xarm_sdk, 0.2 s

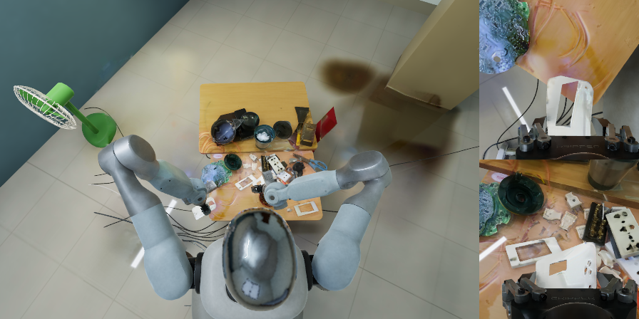R 407 -87 104, 43 11 -90, 30 -95 3, 87. L 295 206 94, 0 0 -100, -84 -54 0, 66. Camera 4 32 1358, 40 -1 -92, -2 -100 0
right.set_servo_cartesian([407.0, -86.9, 103.9, 178.2, -26.1, 18.1])
right.set_gripper_position(712)
left.set_servo_cartesian([295.4, 206.1, 93.5, -179.9, 0.1, -57.4])
left.set_gripper_position(541)

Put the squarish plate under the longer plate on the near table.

right.set_servo_cartesian([381.2, -68.6, 99.3, 179.1, -26.9, 20.3])
right.set_gripper_position(608)
left.set_servo_cartesian([295.6, 206.2, 93.5, -179.8, 0.1, -57.5])
left.set_gripper_position(433)
